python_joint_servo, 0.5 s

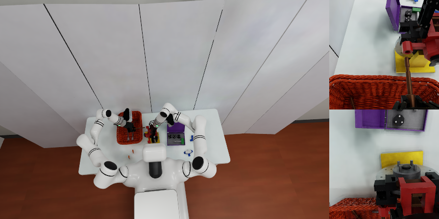R joints 76 97 -124 -68 84 78 144, 343 36 180, -3 35 -94, -100 -8 0, 54. L joints -47 -81 113 60 -91 -79 69, 395 169 145, 3 -44 -90, -100 -8 1, 16. Camera -178 -34 1420, 50 -3 -87, -7 -100 0
right.servo_j([1.318, 1.689, -2.173, -1.180, 1.466, 1.354, 2.520])
right.gripper.move(0.054)
left.servo_j([-0.818, -1.406, 1.964, 1.042, -1.580, -1.381, 1.198])
left.gripper.move(0.016)

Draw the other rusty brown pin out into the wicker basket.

right.servo_j([1.390, 1.602, -2.104, -1.228, 1.539, 1.450, 2.576])
right.gripper.move(0.014)
left.servo_j([-0.794, -1.384, 2.072, 1.173, -1.268, -1.197, 0.774])
left.gripper.move(0.000)
